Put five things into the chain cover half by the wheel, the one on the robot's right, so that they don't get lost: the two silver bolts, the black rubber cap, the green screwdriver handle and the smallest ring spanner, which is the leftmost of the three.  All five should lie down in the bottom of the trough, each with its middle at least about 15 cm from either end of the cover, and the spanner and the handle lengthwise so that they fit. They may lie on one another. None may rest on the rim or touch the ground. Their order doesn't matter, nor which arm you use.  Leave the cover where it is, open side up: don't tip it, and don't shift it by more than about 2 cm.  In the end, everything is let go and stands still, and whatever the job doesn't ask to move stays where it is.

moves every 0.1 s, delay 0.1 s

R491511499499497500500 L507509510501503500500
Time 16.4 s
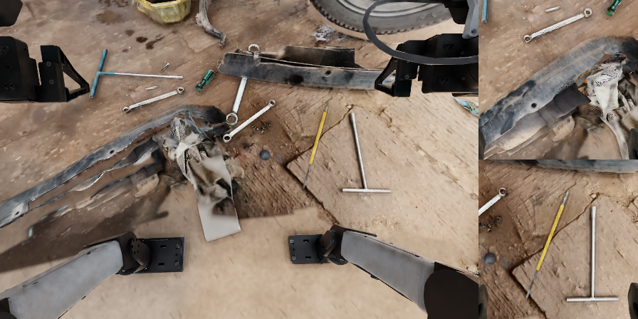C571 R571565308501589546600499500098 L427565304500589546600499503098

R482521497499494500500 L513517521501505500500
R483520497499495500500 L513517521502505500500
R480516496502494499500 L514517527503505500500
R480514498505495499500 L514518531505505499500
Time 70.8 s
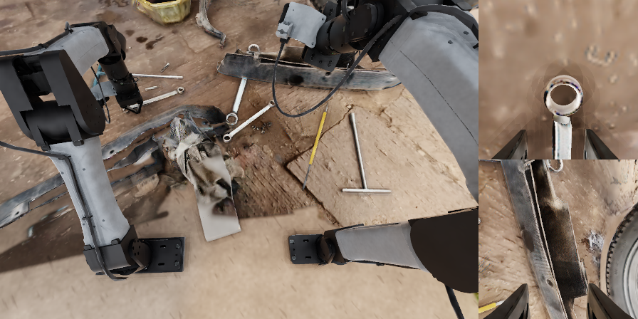C571 R542585351496573568529436571041 L412647349488599491456503590040

L499508500499501500461
L500508497498501499483
L500508496498501499490
L500508496498501499490
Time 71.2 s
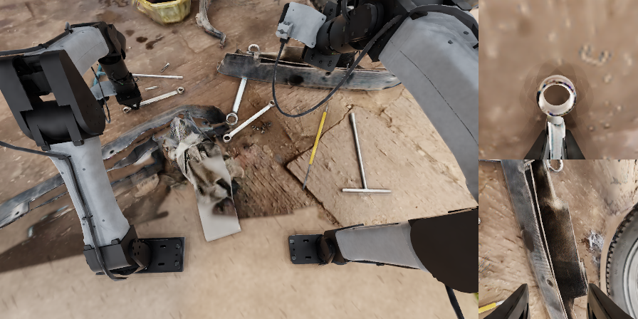C571 R542585351496573568529436571041 L412647349488599493456501590011

L500507496498501499490
L500492497
L500476498
L503457500
L506439501
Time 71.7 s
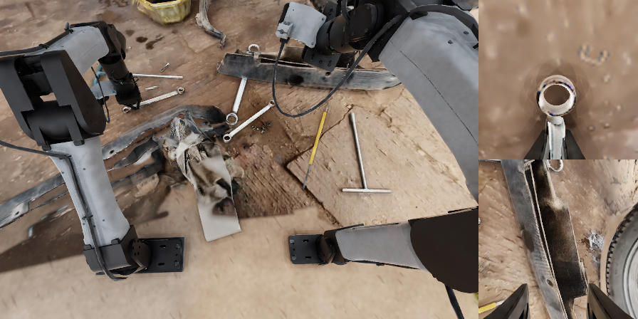C571 R542585351496573568529436571041 L412647349488599491457503590011

L517424506505505499490
L528419508510510498490
L542420508513515496490
L538424510514513497490
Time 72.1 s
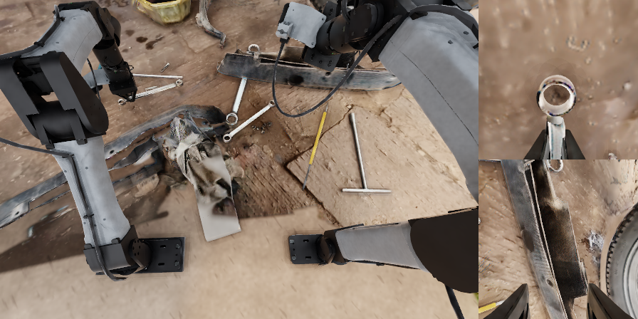C571 R542585351496573568529436571041 L414637351488599491461504592011

L528431509514508497490
L531428511516509496490
L543428515518512495490
L538432514517510495490
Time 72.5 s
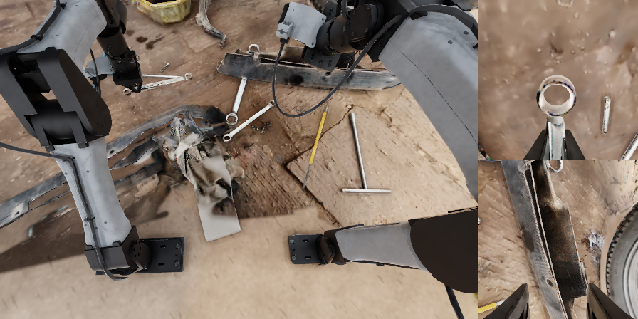C571 R542585351496573568529436571041 L422629353489599498471499596011

L532435513516508496490
L538430517519510495490
L529435514517507496490
L535433516520509495490
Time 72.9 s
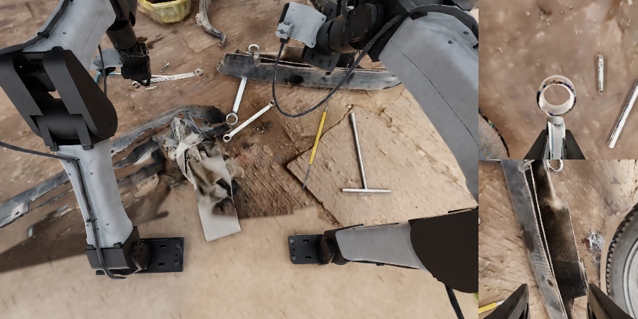C571 R542585351496573568529436571041 L430624356491600504480494598011

L531436513519507495490
L538435516521510494490
L541437518522511494490
L548442522523513494490
